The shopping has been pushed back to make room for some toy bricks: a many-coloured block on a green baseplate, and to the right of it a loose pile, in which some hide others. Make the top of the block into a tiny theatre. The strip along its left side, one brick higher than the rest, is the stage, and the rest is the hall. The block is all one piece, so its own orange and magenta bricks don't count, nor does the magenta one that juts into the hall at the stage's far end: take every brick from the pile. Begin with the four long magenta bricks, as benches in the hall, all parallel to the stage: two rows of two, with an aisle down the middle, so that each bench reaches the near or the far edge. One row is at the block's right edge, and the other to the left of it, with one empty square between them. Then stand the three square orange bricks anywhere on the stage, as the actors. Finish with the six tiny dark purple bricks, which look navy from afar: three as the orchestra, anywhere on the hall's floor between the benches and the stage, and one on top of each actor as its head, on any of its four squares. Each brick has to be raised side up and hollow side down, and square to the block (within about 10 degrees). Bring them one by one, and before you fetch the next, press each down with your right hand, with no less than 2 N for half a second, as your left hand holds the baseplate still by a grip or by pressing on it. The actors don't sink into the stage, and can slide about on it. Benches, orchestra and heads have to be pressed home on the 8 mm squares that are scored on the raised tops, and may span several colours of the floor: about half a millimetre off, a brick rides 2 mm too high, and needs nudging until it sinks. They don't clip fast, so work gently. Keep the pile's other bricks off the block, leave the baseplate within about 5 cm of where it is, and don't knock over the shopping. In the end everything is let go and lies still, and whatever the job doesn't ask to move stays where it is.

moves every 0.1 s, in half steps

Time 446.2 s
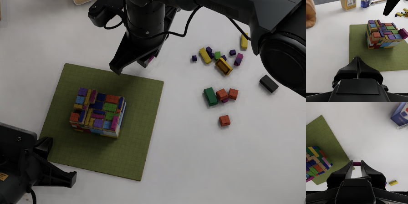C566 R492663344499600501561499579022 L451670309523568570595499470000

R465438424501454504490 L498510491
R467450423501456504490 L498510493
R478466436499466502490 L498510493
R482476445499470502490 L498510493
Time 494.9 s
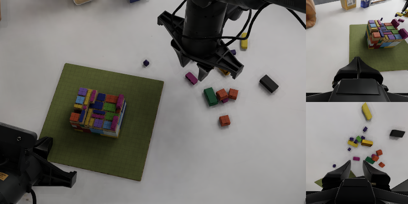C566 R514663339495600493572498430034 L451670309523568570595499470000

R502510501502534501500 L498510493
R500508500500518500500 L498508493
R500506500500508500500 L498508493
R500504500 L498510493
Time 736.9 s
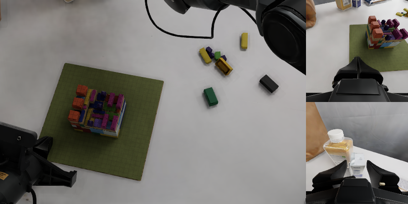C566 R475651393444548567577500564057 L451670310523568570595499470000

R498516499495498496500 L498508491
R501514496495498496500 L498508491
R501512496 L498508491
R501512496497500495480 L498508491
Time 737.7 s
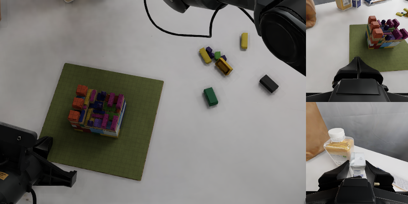C566 R474651393444550566576500565042 L451670310523568570595499470000

R502510499498500499495 L498508491
R502508499498500499505 L498508493
R501508498 L498508493
R501508498 L498508491
R501508498 L498508491
R501506498 L498508491
R501506498 L496508493
R501506498 L496508493
R501506498 L498508491
R501506498 L498508491
R502504499 L498508491
R500504500 L498508491
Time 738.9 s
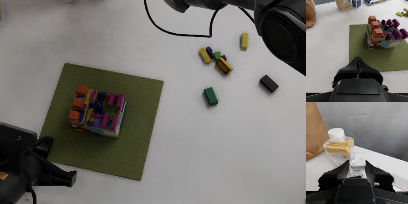C566 R474651393444550566576500565042 L451670310523568570595499470000

R500504500 L498508491
R501504498 L498508491
L498508491
R502504501 L498508491
L498508493
L498508493
L498508493
L496508491
L498508491
R501494498 L498508491
R501484498 L498508493
R509484490500494500500 L496508493
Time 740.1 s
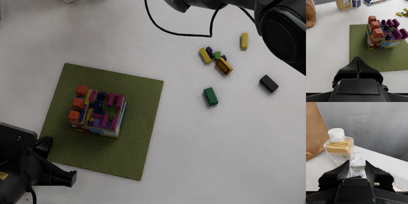C566 R474651393443550566576500565042 L451670310523568570595499470000

R517484482501490498500 L496508491
R521484470501484498500 L498508491
R522484467500482500500 L498508491
R522484473500474500500 L498508491
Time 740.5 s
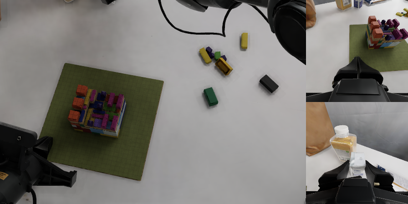C566 R477651388438551560570500572042 L451670310523568570595499470000

R522486479500466500500 L498508491
R524486482502460501500 L498508491
R526488482502456501500 L498508493
R526488482502456499500 L498508493
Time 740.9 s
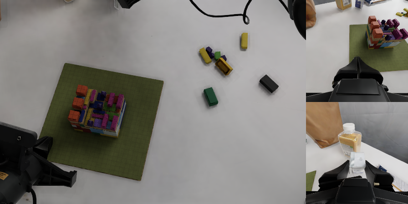C566 R480651385428551547555501583042 L451670310523568570595499470000

R525488484502456499500 L498508491
R523488485502458499500 L498508491
R520488489502462501500 L498508491
R515488490502468501500 L500508492
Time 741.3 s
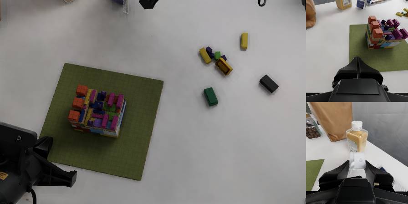C566 R484651383419552528533501594042 L451670310523568570595499470000

R510492492504480501500 L500508492
R504496495504490501500 L498508491
R499498498503496503500 L496508491
R499502498 L496508491
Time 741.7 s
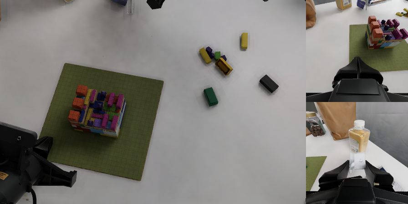C566 R485652383417551524528501596042 L451670310523568570595499470000

L498508493
L498508493
L498508491
L498508491
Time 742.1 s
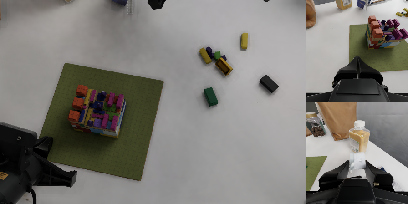C566 R486652383417550523527501596042 L451670310523568570595499470000

L498508491
L498508491
L498508491
L500508492
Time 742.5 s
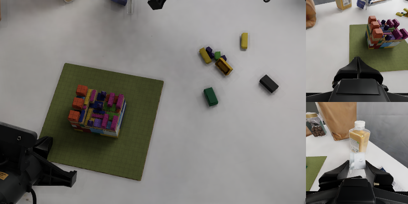C566 R486652383417550524527500596042 L451670310523568570595499470000

L500508492
L498508491
L496508493
L496508491
L498508491
L498508491
L498508491
L498508491
L500508492
R500500500501500498518 L498508493
R500500500501500498518 L498508493
R498498499500498500511 L498508491
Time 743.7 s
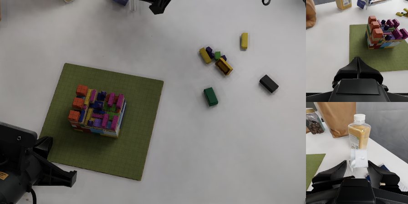C566 R487656382418553523528501596058 L451670310523568570595499470000

R493478502 L498508491
R493468504503498505500 L498508491
R493470504503498505500 L498508491
R495474503 L498508491
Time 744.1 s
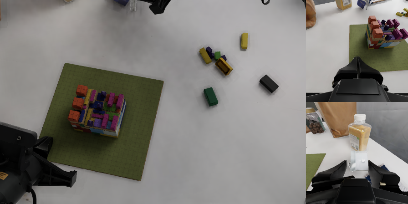C566 R486655382418552523527501596059 L451670310523568570595499470000

R495480503 L496508491
R509478498501502504500 L498508493
R522472494 L498508493
R530468490501504504500 L498508491
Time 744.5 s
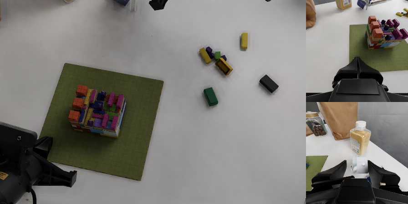C566 R487650381417551523527500596059 L451670310523568570595499470000

R538470492501506504500 L498508491
R539472492501506504500 L498508491
R539472492500506506500 L498508493
R527480493496518499500 L498508491
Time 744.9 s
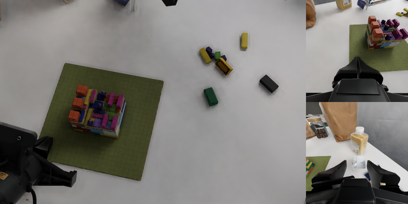C566 R492644380416549525529500596059 L451670310523568570595499470000

R517488492492532492500 L496508491
R509496496491542487500 L496508491
R503500497489546487500 L498508493
R500502494489548487500 L498508493
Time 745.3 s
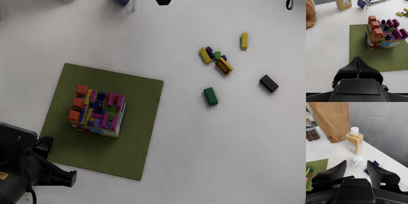C566 R493642379426554539547500588059 L451670310523568570595499470000

R502502494489550487500 L498508491
R500504494492550485500 L498508491
R498504493493550488500 L498508491
R498504493493550488500 L498508493
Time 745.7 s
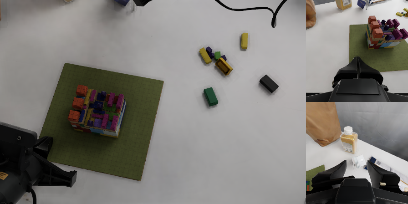C566 R491640377439560553565498576059 L451670310523568570595499470000

R496506493493552488500 L498508491
R496508493492552490500 L498508491
R493504494494552490500 L498508491
R493502496494552492500 L498508493
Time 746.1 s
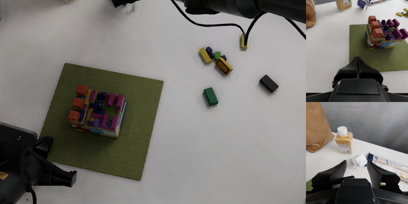C566 R487639375460563566583495555059 L451670310523568570595499470000

R493506496493552494500 L496508493
R497516495493554494500 L496508491
R499518496493554494500 L498508491
R499518496493552494500 L498508491
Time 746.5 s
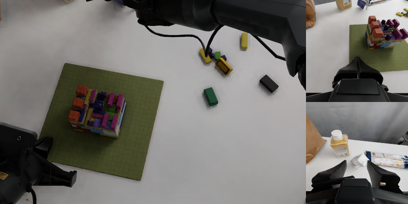C566 R484638375479565573595495531059 L451670310523568570595499470000

R499518496493552496500 L498508491
R503520497494552498500 L498508491
R505522497494552498500 L498508491
R505522497494550500500 L498508493
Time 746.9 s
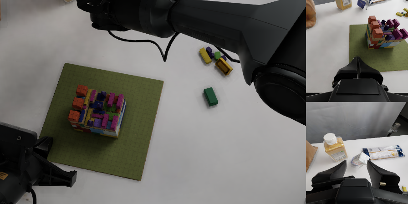C566 R481639375495566575600497509059 L451670310523568570595499470000

R507522498494550500500 L498508493
R509522498495550503500 L498508491
R511522499495550503500 L498508491
R513520497496536501500 L498508491
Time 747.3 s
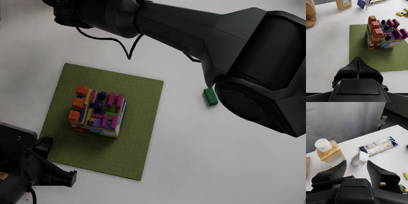C566 R480640376512567573599501483059 L451670310523568570595499470000

R514518495495520496500 L498508491
R512516493495510495500 L498508491
R510514494497506495500 L498508491
R510514494497504495500 L498508493
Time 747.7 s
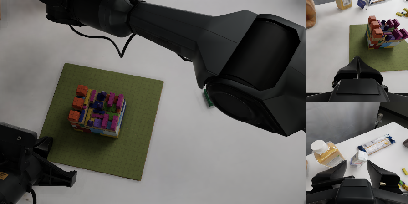C566 R481641376517568572597502476059 L451670310523568570595499470000

R510514494497504495500 L498508493
R509512496497502495500 L498508491
R507510496 L498508491
R503506497 L498510491
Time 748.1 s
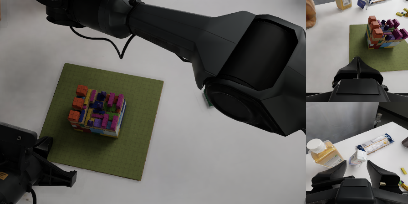C566 R482642376519568571597500475059 L451670310523568570595499470000

R502504499 L498508491
L498508491
L498508491
L498508493
L498508493
L496508491
L498508491
R507502506496498515505 L498508491
R514504510492494531505 L498508491
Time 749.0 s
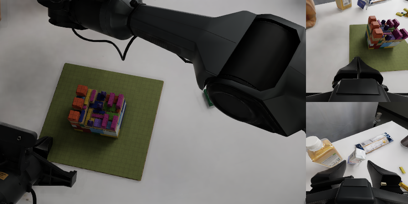C566 R483644375518570569597500475062 L451670310523568570595499470000

R515502512488492542500 L496508493
R516492519490492551500 L498508493
R515490521490492551500 L498508491
R514490518490492553500 L498508491
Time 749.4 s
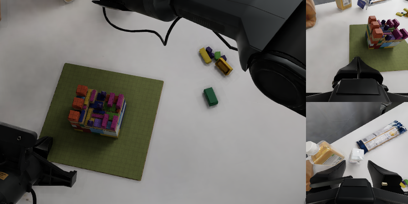C566 R487645376498577563595522477063 L451670310523568570595499470000

R512492516490494553500 L498508491
R510490515490494551500 L498508491
R500496521494496536500 L498508491
R491502526500496521500 L496508493
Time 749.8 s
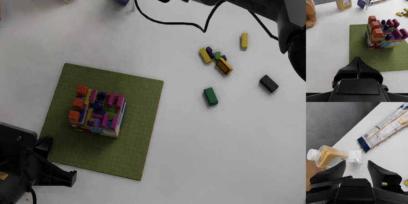C566 R489646378479579558588541475063 L451670310523568570595499470000

R486506527504496509500 L498508493
R484514529505496505500 L498508491
R487506523505498505500 L498508491
R489504526505498505500 L498508491
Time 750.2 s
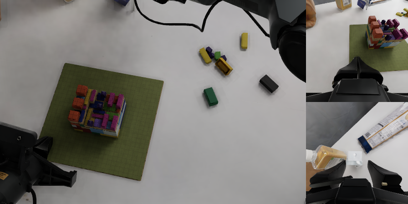C566 R488650380478579557587542476063 L451670310523568570595499470000

R491500526505500505500 L498508491
R490500528505500504500 L498508491
R492496523505498504500 L496508491
R492496523505498504500 L496510491
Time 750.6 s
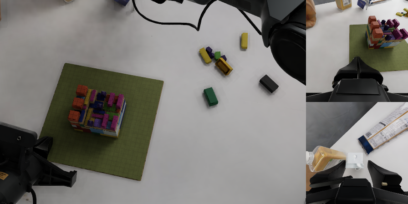C566 R487652382478579557587542475063 L451670310523568570595499470000

R492496523505498504500 L498508491
R491498525505498504500 L498508493
R491498525505498504500 L498508493
R492494521505498504500 L498508493
